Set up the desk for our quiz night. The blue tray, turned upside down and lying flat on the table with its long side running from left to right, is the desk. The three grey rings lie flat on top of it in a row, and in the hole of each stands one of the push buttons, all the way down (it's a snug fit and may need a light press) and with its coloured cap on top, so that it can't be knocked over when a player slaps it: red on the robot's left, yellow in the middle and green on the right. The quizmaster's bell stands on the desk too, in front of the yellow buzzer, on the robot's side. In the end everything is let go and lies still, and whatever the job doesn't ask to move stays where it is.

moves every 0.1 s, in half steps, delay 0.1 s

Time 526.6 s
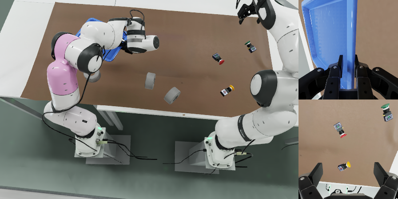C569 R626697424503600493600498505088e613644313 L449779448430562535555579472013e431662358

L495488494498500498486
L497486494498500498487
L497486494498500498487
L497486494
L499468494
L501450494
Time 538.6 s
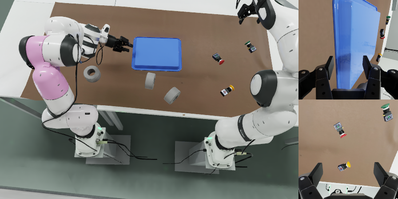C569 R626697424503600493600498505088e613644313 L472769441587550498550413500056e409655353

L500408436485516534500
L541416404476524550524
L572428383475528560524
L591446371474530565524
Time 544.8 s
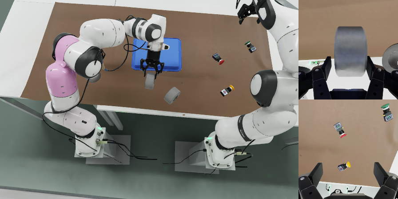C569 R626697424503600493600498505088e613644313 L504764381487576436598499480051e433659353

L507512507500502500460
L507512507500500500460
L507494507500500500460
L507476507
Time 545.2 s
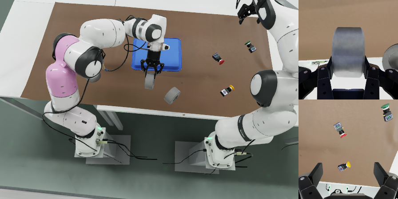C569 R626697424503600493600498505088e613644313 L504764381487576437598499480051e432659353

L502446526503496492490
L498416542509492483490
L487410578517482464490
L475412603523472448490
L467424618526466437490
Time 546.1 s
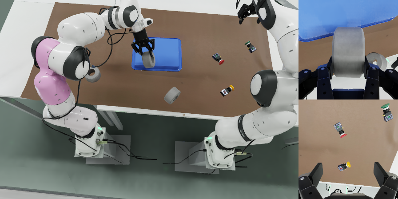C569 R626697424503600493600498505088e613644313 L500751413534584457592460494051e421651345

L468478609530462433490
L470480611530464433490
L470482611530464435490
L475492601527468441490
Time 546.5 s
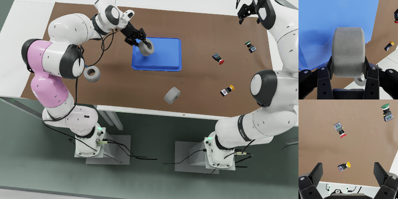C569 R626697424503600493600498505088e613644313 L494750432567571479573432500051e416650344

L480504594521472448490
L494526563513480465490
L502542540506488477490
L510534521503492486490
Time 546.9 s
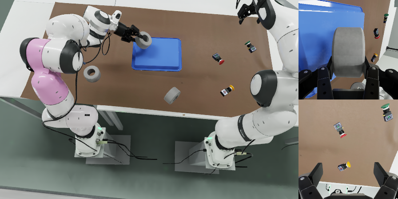C569 R626697424503600493600498505088e613644313 L490753444582557495557418499051e413652348

L513518515501494488490
L515496513501492490490
L515480515501492490490
L515474515501492490490
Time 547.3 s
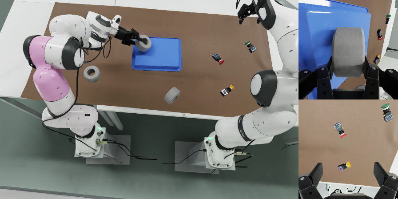C569 R626697424503600493600498505088e613644313 L489761444583556495556417499051e413655352

L515474513501494490490
L515474513501494490490
L515474513501494490490
L511476511501494492490
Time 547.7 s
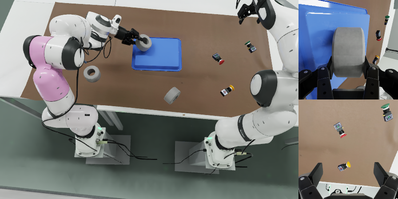C569 R626697424503600493600498505088e613644313 L490760445584554496554416500051e413655352

L507482507501496494490
L501486506
L496492502
L496494500
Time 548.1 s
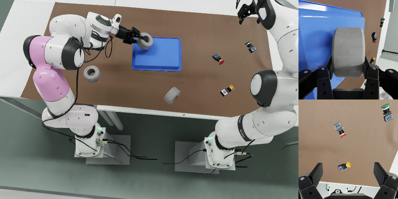C569 R626697424503600493600498505088e613644313 L492758446585552498552415500051e413654352

L498496498
L500498496
L502500496
L499500494
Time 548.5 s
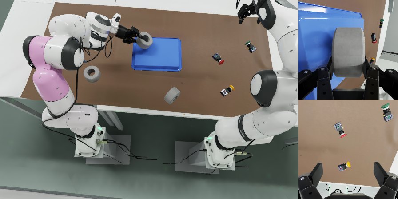C569 R626697424503600493600498505088e613644313 L491757446585552498552414500051e413654352

L500500496
L500500496
L500500496
L500500496
L500500496
L500500496
L500500496
L500500496
L500502496
L500502496
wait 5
R487506491500504500493 L502512498
R476514482500506500493 L503524494
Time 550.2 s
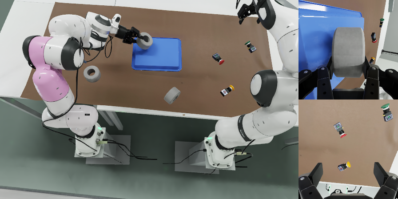C569 R626697424503600493600498505088e613644312 L491757446586552498552414500051e413654352

R448530459502514500493 L504524496
R422542439502520500500 L504520498
R391556412506526499500 L506514503500500502514
R374562391506530499500 L509510507500500502508
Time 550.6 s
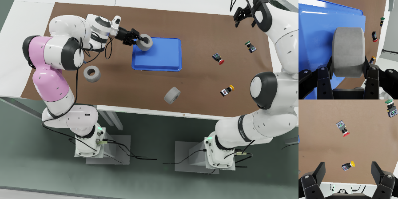C569 R618702420503600491600497497081e612643307 L491759444586551498551414500051e413654352

R364570376508534501500 L509514509500500502515
R366574370508536501500 L509516509500500502511
R370576369510536501500 L507522509500500502512
R374578373510536499500 L505526510500500502506
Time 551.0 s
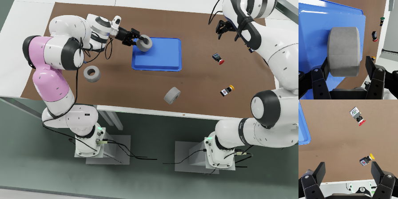C569 R599711407502600492598497483081e609642295 L491759444586551498551414500066e413654352

R374578375510538499500 L499530510500500502506
R376576379510538499500 L495534511
R379576383510538501500 L491534511
R381574384510538501500 L487534511
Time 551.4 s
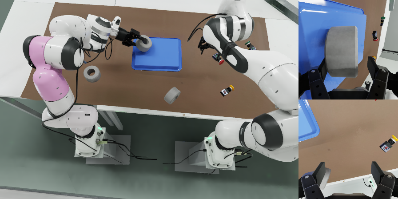C569 R575724388501600493593496464081e607643279 L491760444586551497551414500072e413655352

R383574386510538499500 L483530514
R383572388510538499500 L481526514
R386570392510536499500 L473520513
R388570396510536501500 L467518511
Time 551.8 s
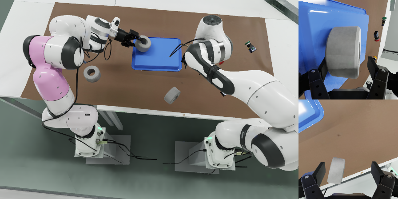C569 R555735372501600495585496448081e605645269 L489762444586552498552414500072e413655353

R399562407510534501500 L461518510
R412556418510532501500 L456516506
R436552440510526501500 L454512504
R456552458508520501500 L454508502
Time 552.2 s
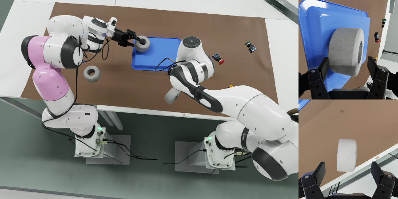C569 R538745358502600497577497436081e604647265 L483762446586551499551414500072e411655353

R480544478506514501500 L454486500
R495536490504508502500 L451466496498504504500
R500522498504506504500 L435434492501506506500
R498512500502504504500 L417410488499504508500
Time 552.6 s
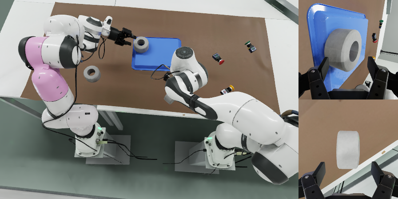C569 R536751356502600498574497433081e603647264 L478757447587549500549413499072e409653350

R496506500 L388402478497504508500
R496504498 L367404468495502511500
R496504498 L354418461495502511500
R496504500 L352432459493500511500
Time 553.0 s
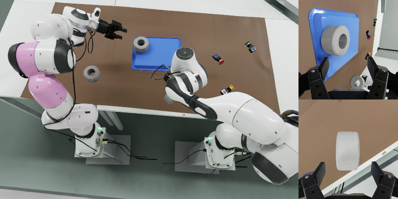C569 R536751356502600499574498432081e603647264 L464742445587549500549413497072e407649342

R498502500 L364452462493500509500
R500502498 L376468465493500509500
L397486471493502509500
L414494478493502511500
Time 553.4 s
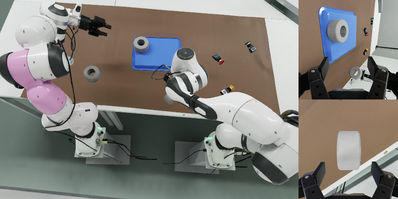C569 R536752356500600499573499432081e603647264 L444730441588548501548412498072e404646334

L436502484493504511500
L453506490493504511500
L467510495495504511500
L476514498495504511500
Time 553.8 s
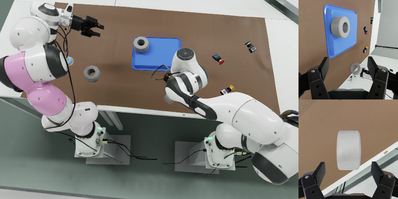C569 R536752356500600499573499432081e603647264 L436728438588548501548412499072e403646332

L480516500495504511500
L482516500495504511500
L482516500495504511500
L484512503495504509500
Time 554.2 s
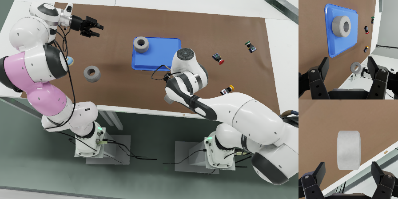C569 R536752356500600499573499432081e603647264 L435728438587550500550413498072e403646332

L488508505494502505500
L493506507
L497508506
L499508506
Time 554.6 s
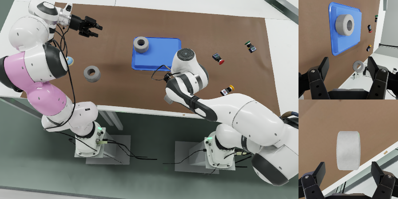C569 R536751356501600500573499432081e603648263 L433729438585552499552415499072e403646332

L500506504
hold
hold
L500496498
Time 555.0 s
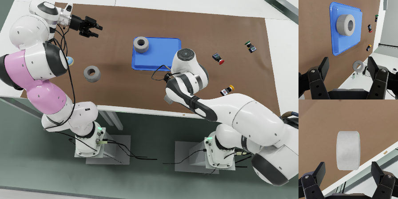C569 R536752355501600500573499432081e603648263 L433730438586552498552414500072e402646334

L500496498
L500496498
L502498498
L502498496
R500512500 L502498496
R500524500 L502498496
R500542502 L502498496
R498554504 L502498496
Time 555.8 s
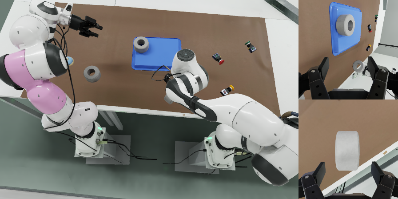C569 R537753355501600500573499432081e603648263 L433730438586552497552414500072e402646334

R497562506 L502498496
R495564507
R493552507
R491542509
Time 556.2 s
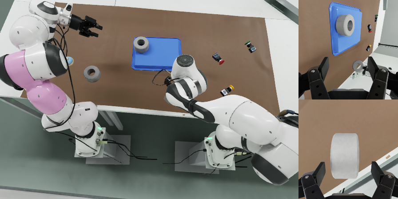C569 R538761354501600501573500432081e602647265 L433730438586552498552414500072e402646334

R489526509
R489516511
R491512511498502500460
R491510511498502500460
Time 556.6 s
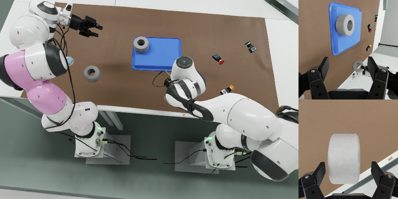C569 R537763354501600500573499432080e602646267 L433730438586552498552414500072e402646334

R491510511498500500460
R491510511498500502460
R491508509498500500460
R491510509498500500460
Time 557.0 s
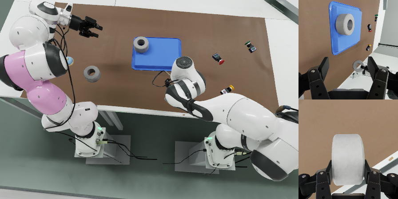C569 R537763355501600500573499431052e602646267 L434730438586552497552414500072e403646333

R491490509498500502460
R491470509
R493440535501494510490
R495412559504488518490
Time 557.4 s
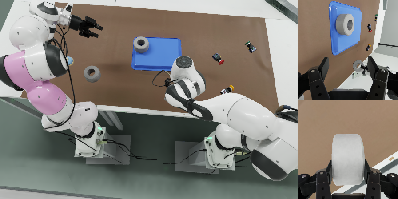C569 R536762356500600501572501431052e602646267 L434730438586552497552414500072e403646333

R504412608511474531490
R511422644516464545490
R513442669521458552490
R513460682521456556490
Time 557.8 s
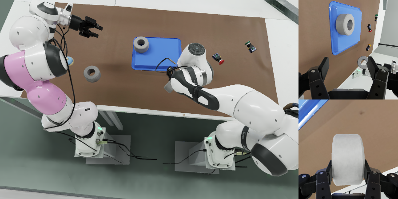C569 R538749375480598508579521442052e604645273 L434730438586552497552414500072e403646333

R505480686521454556490
R495492691519454556490
R490502698521454556490
R489508706521454556490
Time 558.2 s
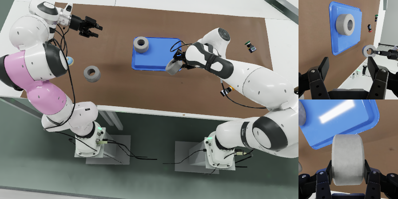C569 R541745397453587512579548461052e607642287 L433730438586552498552414500072e403646333

R489512708523454556490
R489514706523452556490
R491520690521456552490
R494526675520460548490
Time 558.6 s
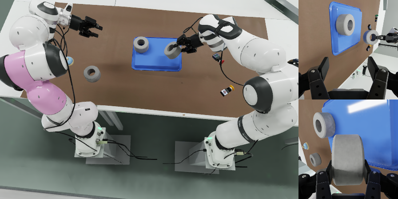C569 R542746428425566508565575487052e606647319 L433730438585552498552415500072e403646333

R493546623515472533490
R489564577510482521490
R485556535505488512490
R485538509505490508490
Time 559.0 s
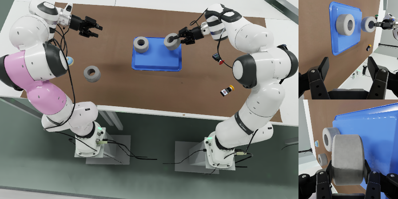C569 R542756444417556504556583496052e606656339 L433730438585552498552415500072e403646333

R488510501505492506490
R492494499504494504490
R492490501502494504490
R494490499502494504490
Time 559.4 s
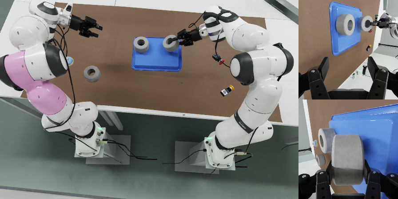C569 R541759444417555503555583497052e606658342 L433730438585552498552415500072e403646333

R494492497502494504490
R494494497502494504490
R496496498
hold
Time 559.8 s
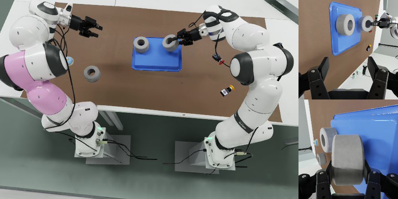C569 R541757444416554502554584499052e606658342 L433730438585552498552415500072e403646333

hold
hold
R502504502
R502504502
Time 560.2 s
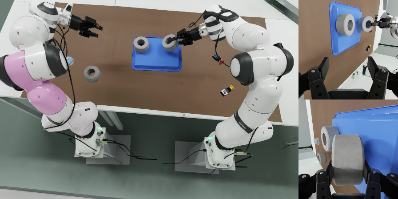C569 R540757443416554501554584500052e606658343 L433730438585552498552415500072e403646333

R502504502
hold
hold
hold
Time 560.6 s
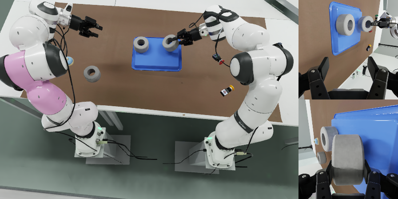C569 R541758444416554501554584500052e606659343 L433730438585552498552415500072e403646333

hold
hold
R498508502 L493506493503502508480
R496516504 L486514483505506514480
R496516504 L470530459509514529481
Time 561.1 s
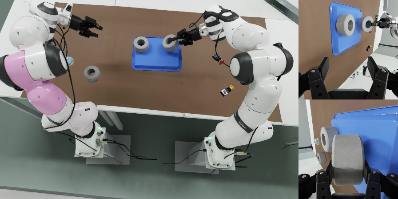C569 R541758444416554501554584500052e606659343 L433730438585552498552415500064e403646333

R496512504 L456542434512524545495
R496508502500502500514 L442554411517530559500
R494502503500502500508 L432560396522536568500
R494504501500500498515 L427564386525538574500
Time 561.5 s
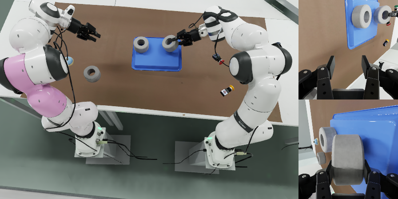C569 R541760444415553501553585499057e606660344 L425739429569572493571431488052e405645326

R496508500500500498510 L425566378525540576500
R498514498500500498511 L425566378525540576500
R500520498500500498506 L423566379525540576500
R504524500500500498505 L428558390522538570500
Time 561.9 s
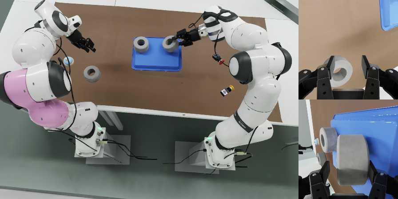C569 R540760444415553501553585499073e606660345 L414751414535593492587464467052e411643310

R508526499 L432552398520536564500
R512524501 L444550419517528551500
R514520503 L452550438514522541500
R516516503 L464540461509514527500
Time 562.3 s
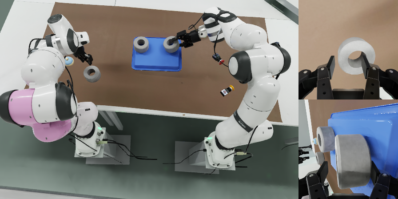C569 R541763444415553501553585499072e606661346 L407760402509600498588491453052e417645296

R518510502 L472532476504510518500
R526508502 L479514490501506512500
R534504501 L482502498501506510500
R542504498 L484496499499506508500
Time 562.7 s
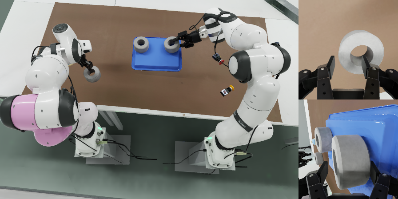C569 R543764445416554502554584500072e606661346 L406765399504600499587496451052e418645293

R546504494 L484494501499506508500
R547500492 L484494499499506508500
R547498490 L484494499499504508500
R547478488 L488494501501504506500
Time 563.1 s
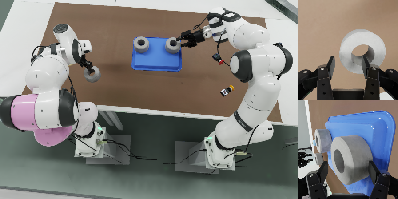C569 R549763446415552503552585499072e608661346 L405765399502600499586497450052e418645293

R549458485 L492494501
R564426480 L494494503
R582400472499498494500 L498494502
R609388462497498492500 L498494502
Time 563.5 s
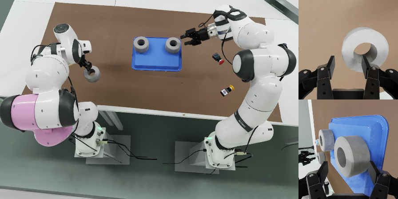C569 R556756447414551503551586501072e611659343 L404765399501600499586499449052e418646293

R630386452495500492500 L500496502
R642400445493500493500
R643416441491502493500
R631440442491502493500
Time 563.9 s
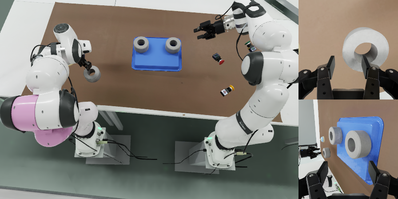C569 R573740444414551503551586503072e615654336 L404764399500600500586499449052e418646292

R617456445491502493500
R594472451491500493500
R578480457491500493500
R555488465493498493500
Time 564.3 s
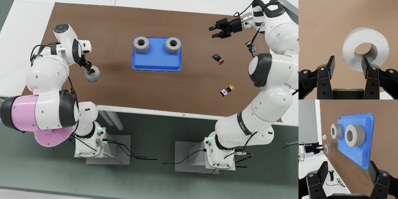C569 R591731439414551504551586501072e619651331 L404764399500600500586499449052e418646292

R539492470493498493500
R524498476493498493500
R514502477495498492500
R510504479495498492500
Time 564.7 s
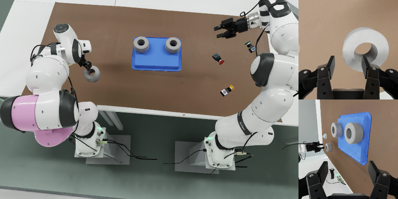C569 R596729438414551504551586501072e620651331 L404764399500600500586499449052e418646292

R510506479493498493500
R510506479493498493500
R510506479495498492500
R509502483495500494500
R505498488
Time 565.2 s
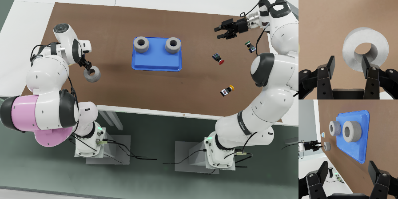C569 R597730436415553502553585501072e620651330 L404764399500600500586499449052e418646292

R501498490
R499500492
R497502492
R495504494
